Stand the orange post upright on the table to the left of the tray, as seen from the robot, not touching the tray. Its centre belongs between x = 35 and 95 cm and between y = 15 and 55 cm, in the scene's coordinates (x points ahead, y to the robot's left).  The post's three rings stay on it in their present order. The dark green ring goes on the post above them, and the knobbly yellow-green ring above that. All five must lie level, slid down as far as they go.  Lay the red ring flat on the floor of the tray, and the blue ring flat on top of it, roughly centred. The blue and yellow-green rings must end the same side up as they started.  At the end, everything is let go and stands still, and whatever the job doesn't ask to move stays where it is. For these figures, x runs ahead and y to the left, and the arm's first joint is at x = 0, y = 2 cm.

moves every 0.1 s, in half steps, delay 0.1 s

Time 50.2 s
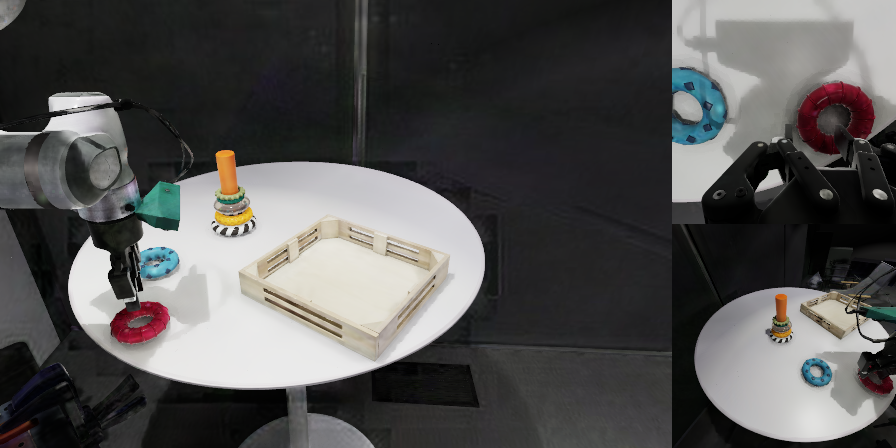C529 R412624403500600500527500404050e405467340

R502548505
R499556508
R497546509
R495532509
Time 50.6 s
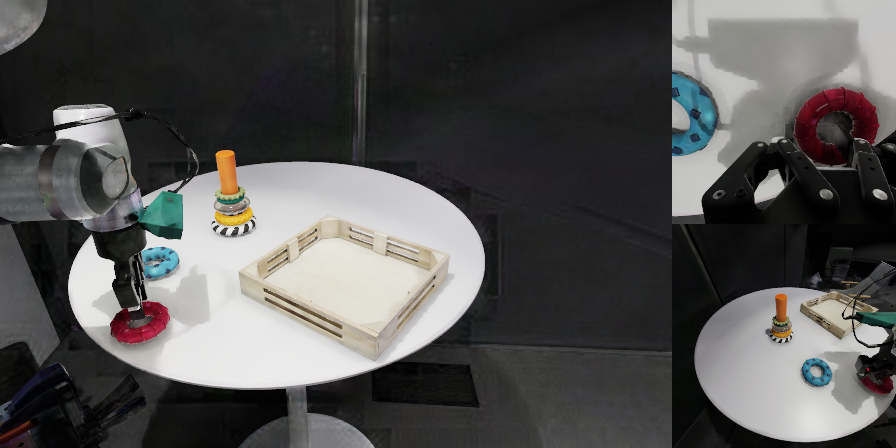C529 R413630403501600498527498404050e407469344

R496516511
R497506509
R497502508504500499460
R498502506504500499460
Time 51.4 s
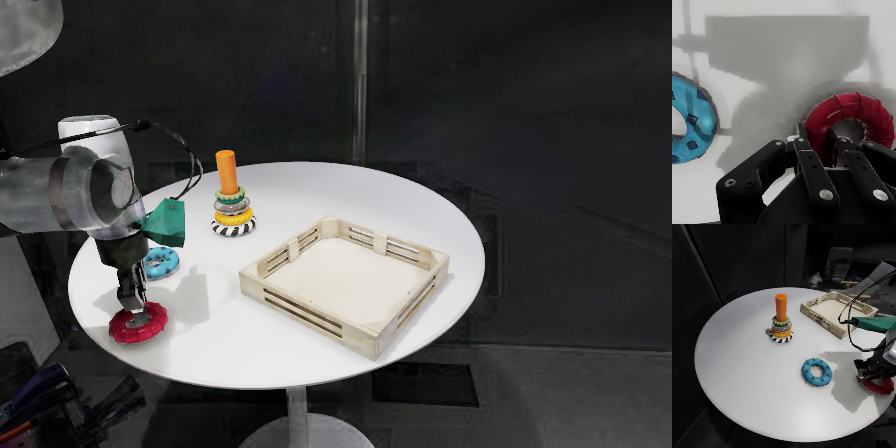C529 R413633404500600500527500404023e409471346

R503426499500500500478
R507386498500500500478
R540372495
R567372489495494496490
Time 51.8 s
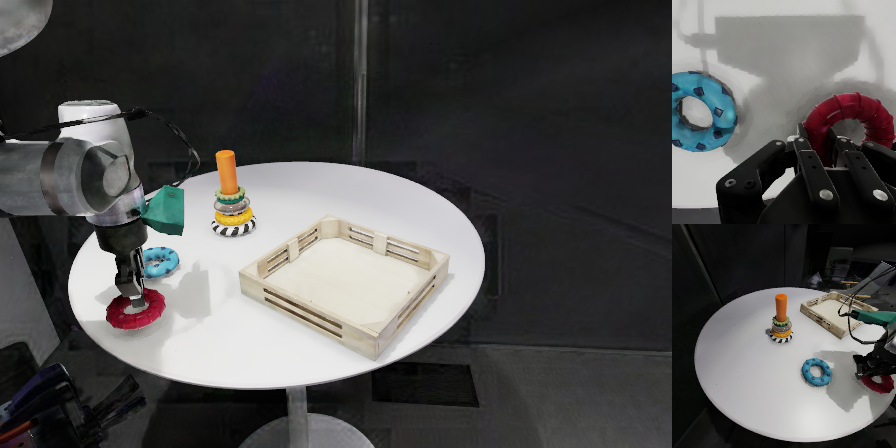C529 R412625408498600502526503403022e408468342

R609406498494490494490
R638440510493488495490
R657470529494488500490
R667490543494486504490
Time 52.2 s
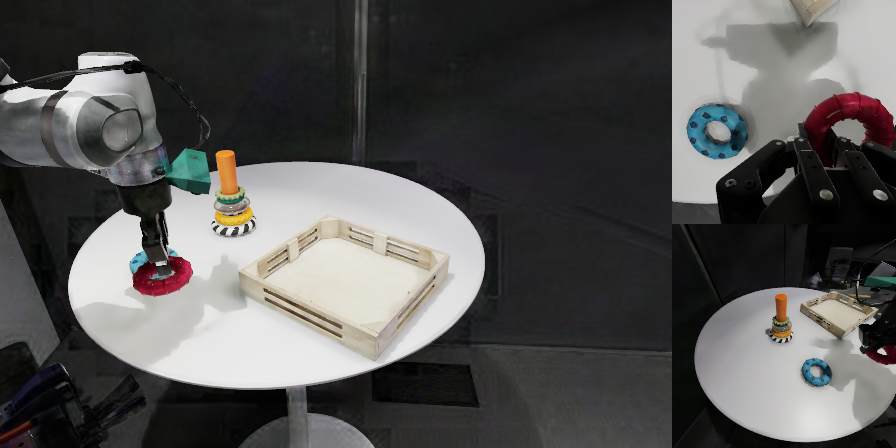C529 R428611410502600502528502404022e404463333

R672504553494486506490
R674512560495486507490
R672516564495486509490
R672514566495484507490
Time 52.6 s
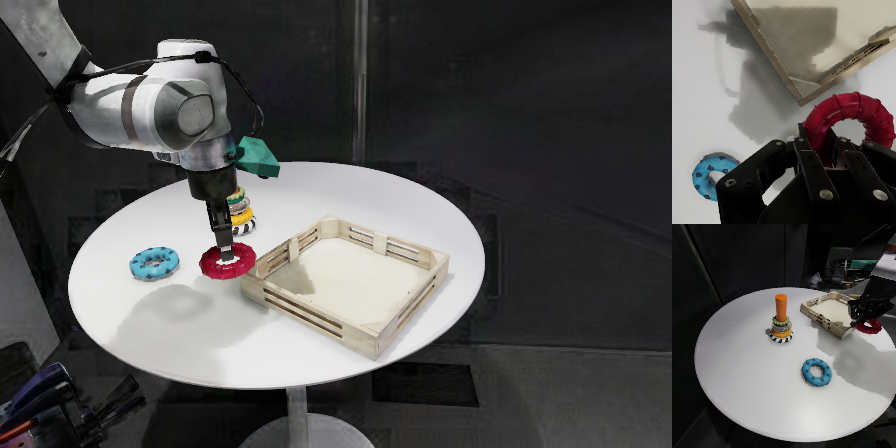C529 R454609417503600502533501405022e415468335

R674512567495484507490
R674510567495484507490
R664520563495486507490
R654528562497486508490
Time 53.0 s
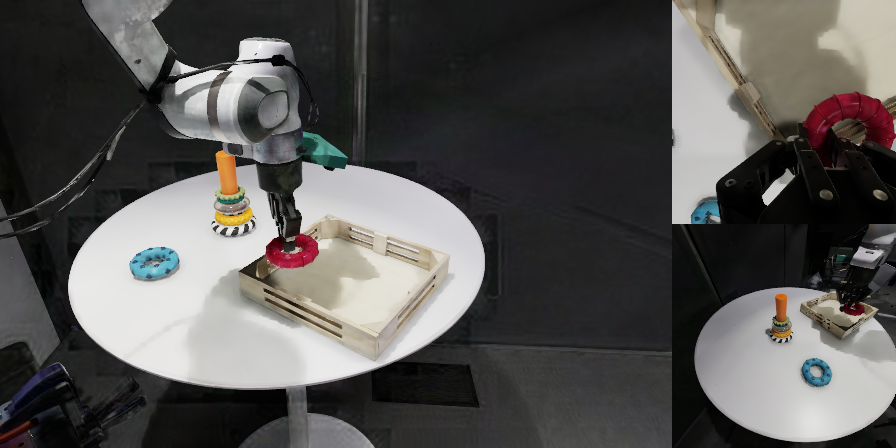C529 R480610425503600501538500407022e429479340

R620558550497488508490
R590582540497490508490
R550592526495492507490
R523588519495494507490
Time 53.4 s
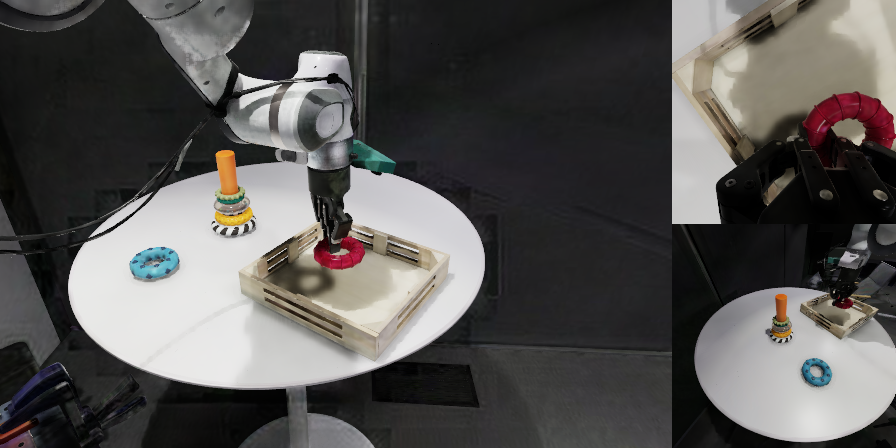C529 R498617431502600501541500409022e439493344

R508564513496494505490
R505542510499496504490
R506522506
R508512503
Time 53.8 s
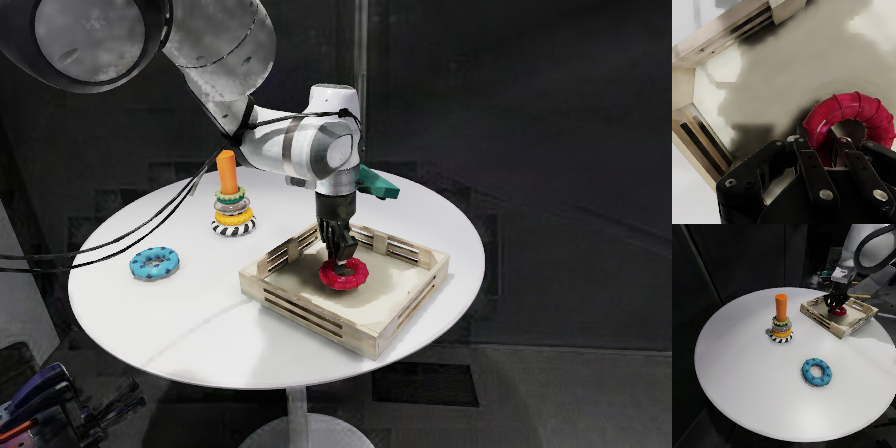C529 R499629433500600500542500409022e443502348

R506510502
R504512501
R503508503
R501506503
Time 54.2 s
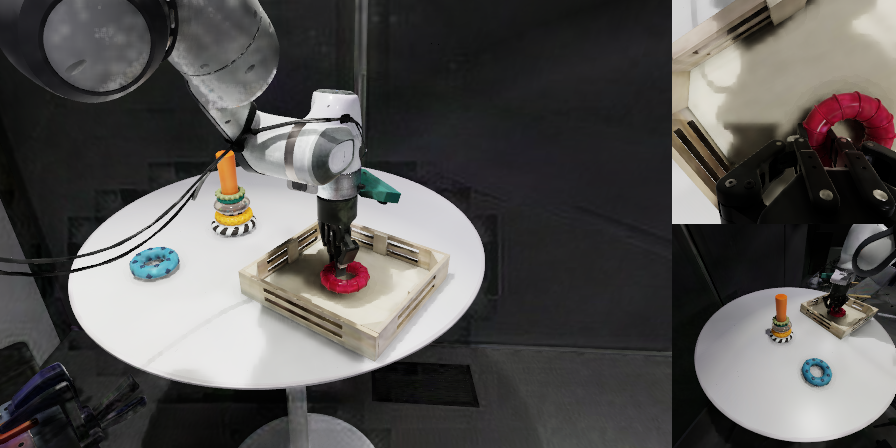C529 R500631433500600500542500409022e443504348

hold
hold
hold
hold
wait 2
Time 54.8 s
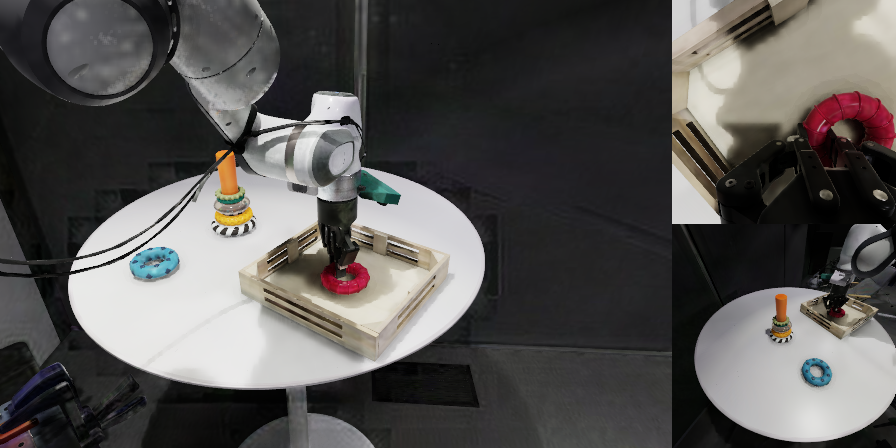C529 R500631433501600500542500409022e444504349

hold
hold
hold
hold
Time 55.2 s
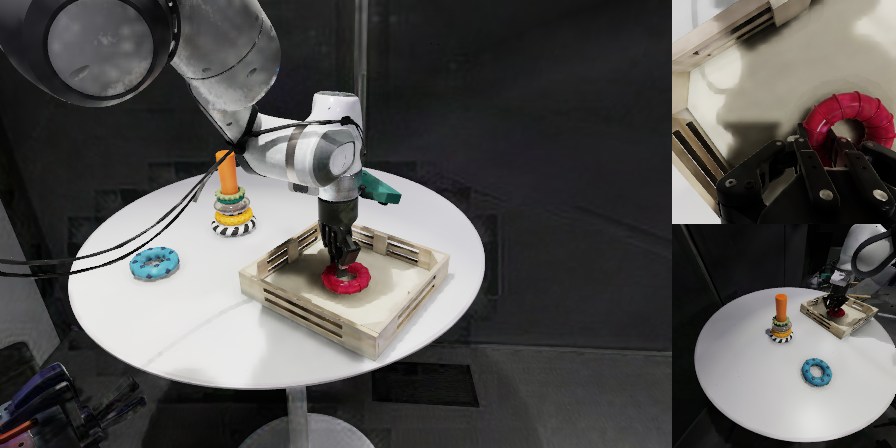C529 R500631433501600500543500410022e444504349

R498498499499500502528
R498498499499500502528
R498498499499500502528
R496498499499500502519
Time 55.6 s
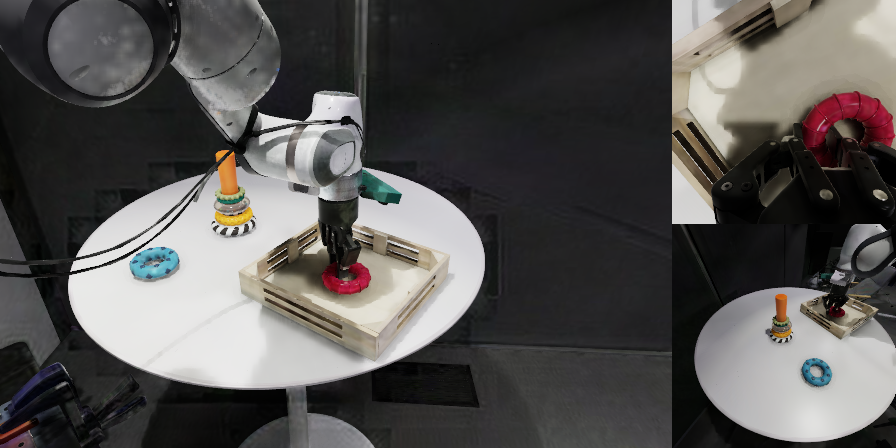C529 R501631434501600500544500410036e444504349

R496484499499500502510
R497470497
R497450497
R496434494
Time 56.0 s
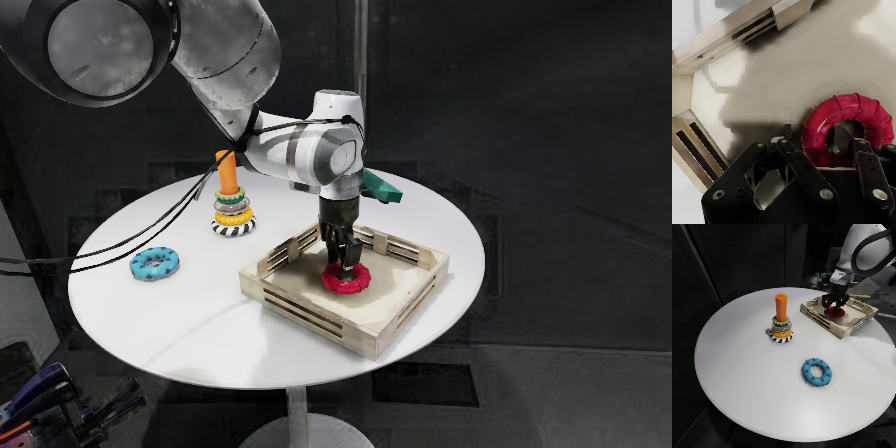C529 R501630434500600501544500410051e443504349

R483406494
R475386491
R436392488
R401408480
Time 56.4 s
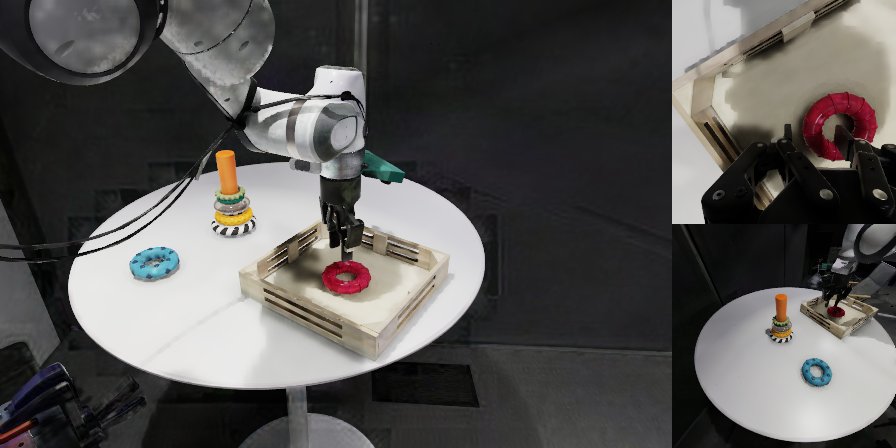C529 R501619436501600501543501410051e441499348

R352442474
R318468469
R302482467
R297488468
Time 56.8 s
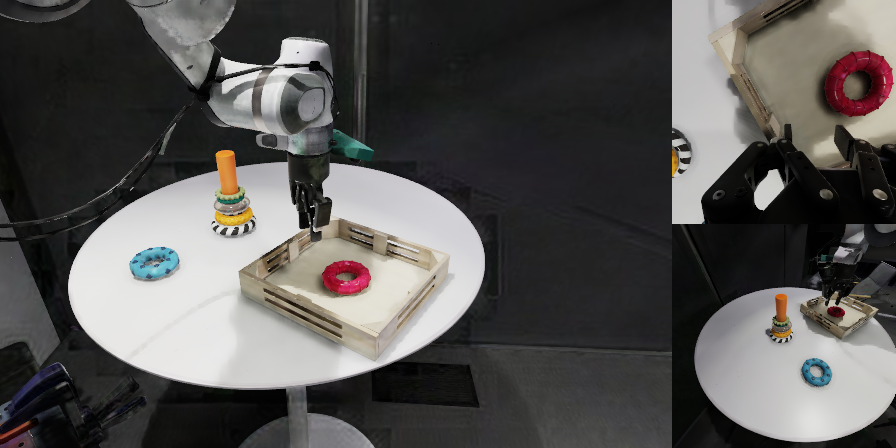C529 R479612438498600500545501411051e433487345

R297488468499506496500
R302486467499506496500
R306484468500506494500
R309484470500504494500
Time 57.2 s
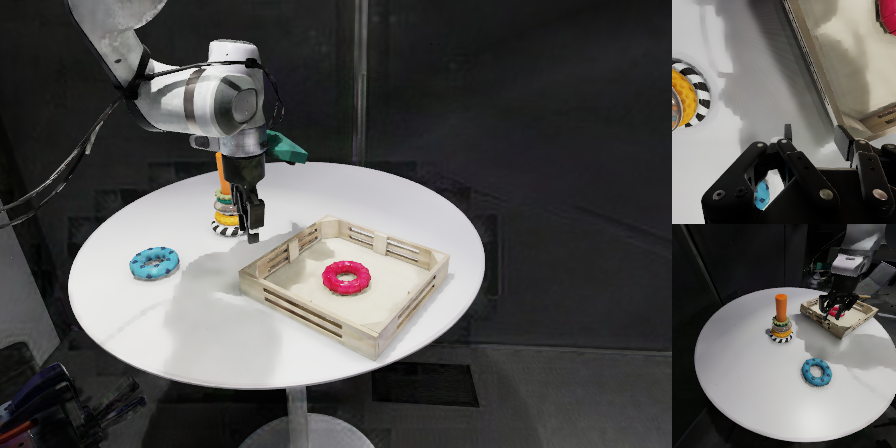C529 R449612437497600499545500411051e424479345

R312484473502504494500
R318484475502504494500
R341500476503504492500
R364516478505506493500
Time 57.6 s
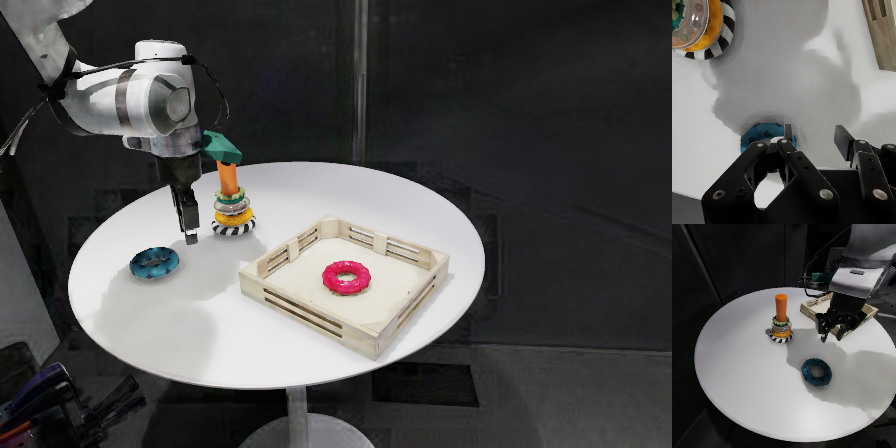C529 R421612436497600498545499411051e414474347

R409542481505504493500
R448560484505504493500
R483562488505502493500
R498560495506502496500
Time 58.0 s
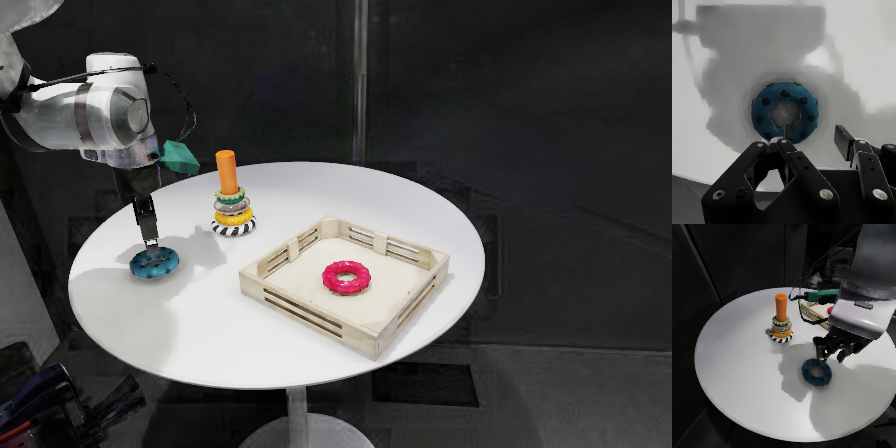C529 R409619434499600498544498410051e411474350

R500540500
R499522504
R498506506
R497498508506500496500
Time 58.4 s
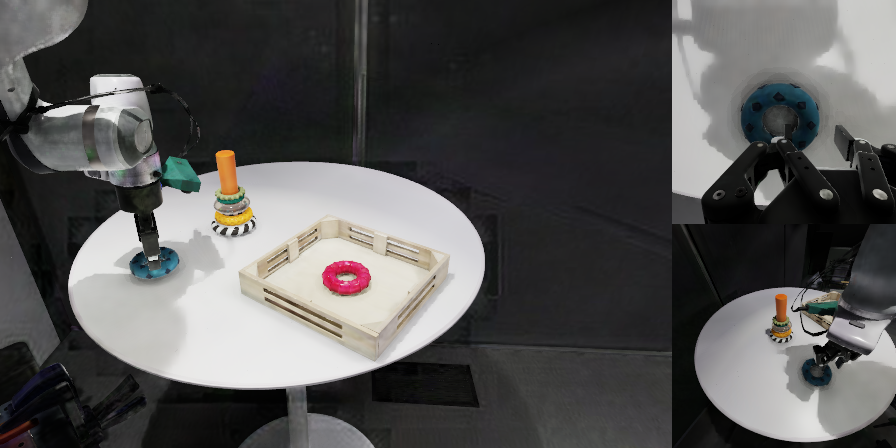C529 R409624433498600498544499410051e412477352

R497498508504500495500
R498498506
hold
hold
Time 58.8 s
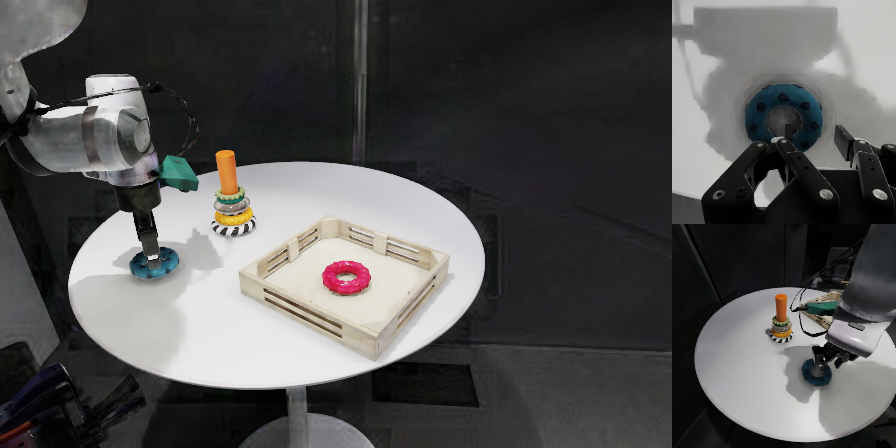C529 R409624434499600499544499410051e412477352

hold
hold
hold
hold
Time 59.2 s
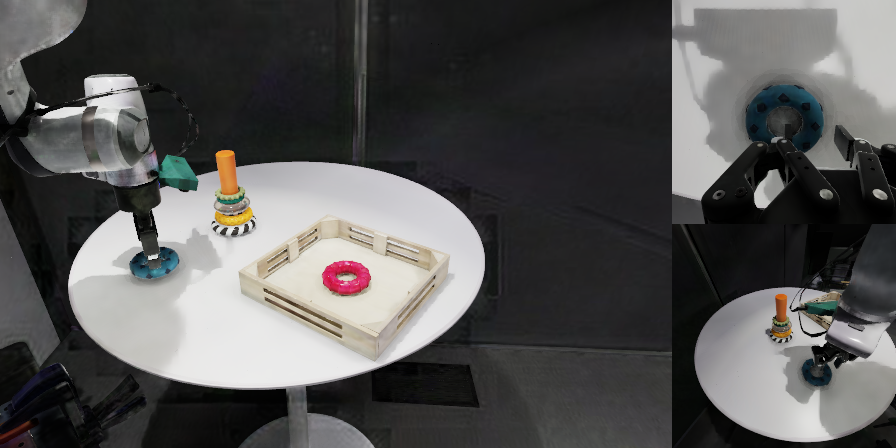C529 R409624434500600499543500410051e412477353

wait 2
R499516497
R499532496
R497546497
R495558496
R494548500
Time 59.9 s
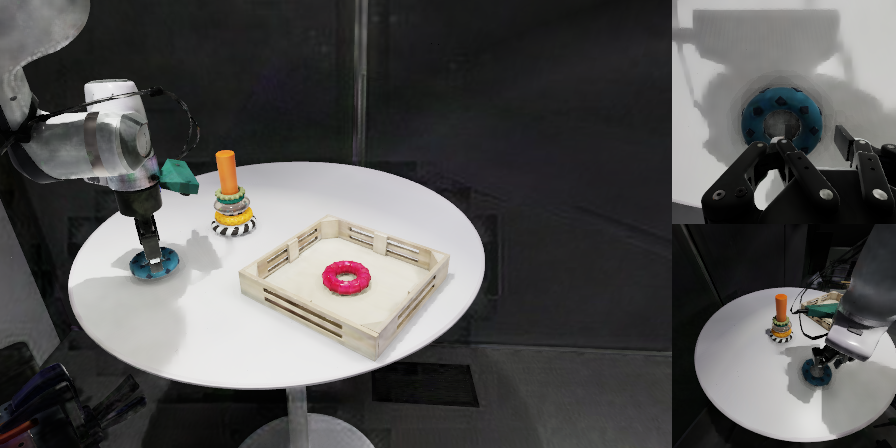C529 R410628433501600499544499410051e412478354

R495534502
R497520508
R499510508
R499508508502502501460
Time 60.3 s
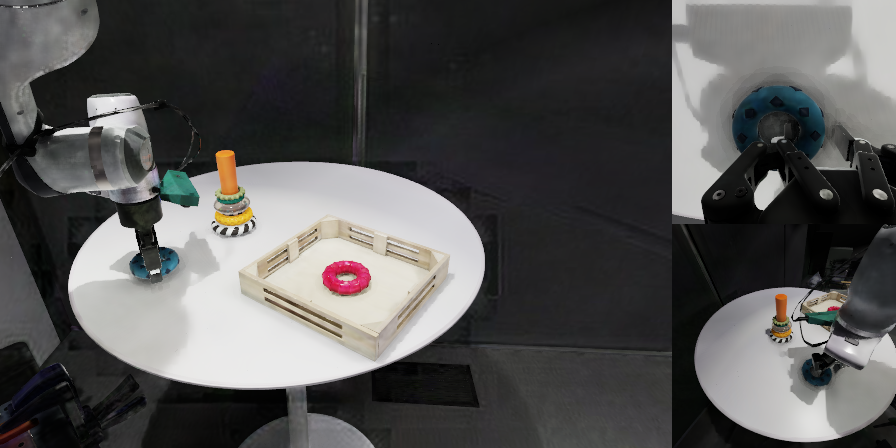C529 R409631432500600499544499410051e413480356

R497508508502502501460
R498508506499500502460
R499508504499500502463
R499488502499500502473
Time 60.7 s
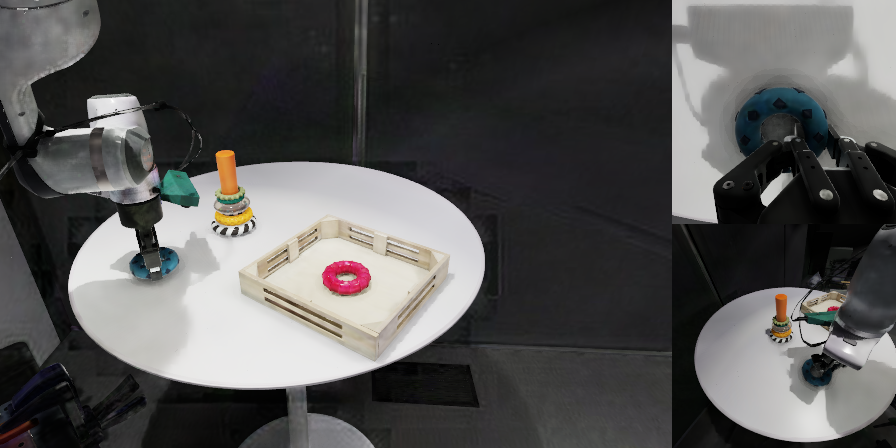C529 R409632433500600500543500410023e413481356

R500468500499500502478
R501428496499500502478
R505388493497500501478
R536370481
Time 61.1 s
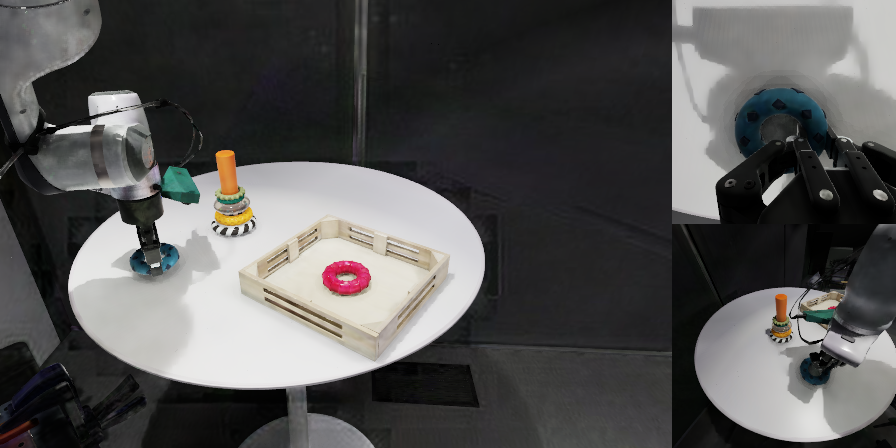C529 R409629435499600501543502410023e413480355

R566368468
R612400452494496498490
R644436440494496500490
R662468436495498502490
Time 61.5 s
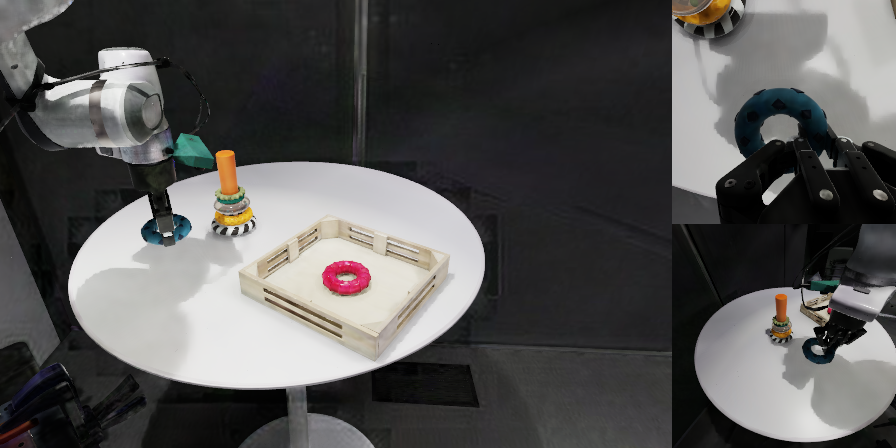C529 R424612435502600502542501409023e414473345

R668484438494498504490
R669490447496498505490
R668492457496496505490
R667494465495496507490
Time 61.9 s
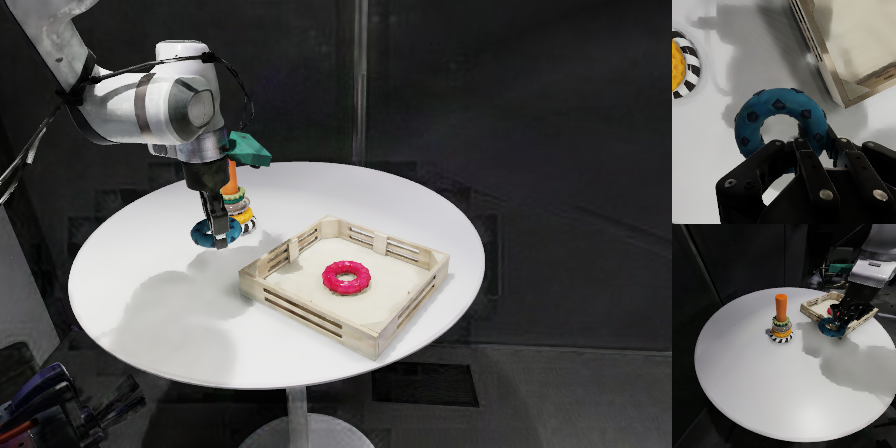C529 R452611427503600501542500409023e420473339

R665496471497496508490
R666498473497496509490
R668498474497496509490
R663500476499496510490
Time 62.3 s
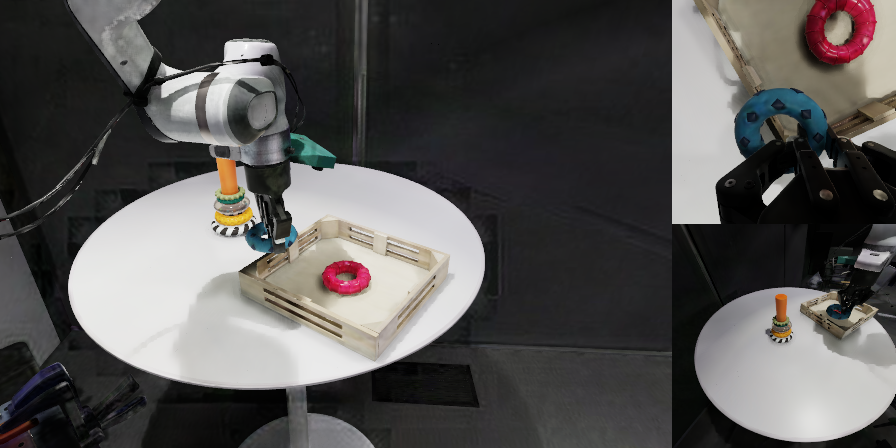C529 R476610422504600500542499409023e428477337

R658500479499498510490
R632514485499498510490
R610528489499496510490
R566548498500496511490
